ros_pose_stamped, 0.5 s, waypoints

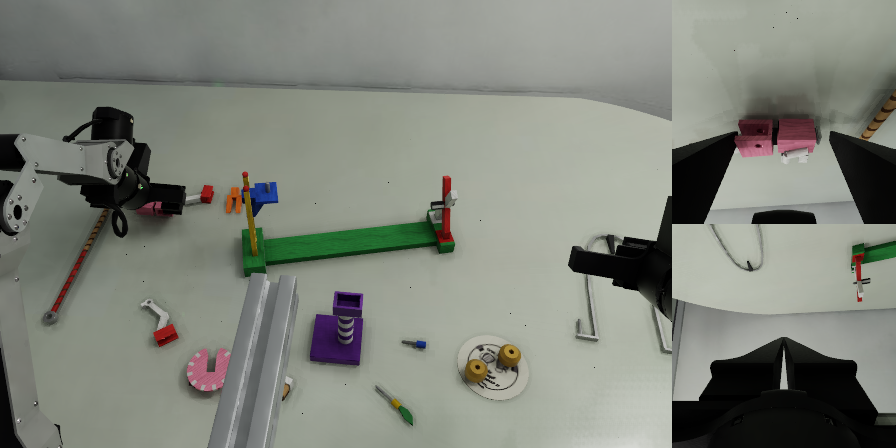R 259 -325 267, 81 -12 -58, 14 99 -1, 0. L 508 347 23, 50 5 -86, -1 100 5, 82. Camera -122 -37 708, 66 5 -75, 8 -100 0
right_pose: {position: {x: 0.2587, y: -0.3252, z: 0.2671}, orientation: {x: 0.062, y: 0.886, z: -0.035, w: 0.459}}
right_gripper: {position: 0.0000}
left_pose: {position: {x: 0.5079, y: 0.3466, z: 0.0226}, orientation: {x: 0.000, y: 0.965, z: 0.027, w: 0.261}}
left_gripper: {position: 0.0815}

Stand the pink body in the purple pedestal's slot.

right_pose: {position: {x: 0.2588, y: -0.3253, z: 0.2671}, orientation: {x: 0.062, y: 0.886, z: -0.035, w: 0.459}}
left_pose: {position: {x: 0.5079, y: 0.3442, z: 0.0187}, orientation: {x: 0.001, y: 0.965, z: 0.026, w: 0.261}}
left_gripper: {position: 0.0293}
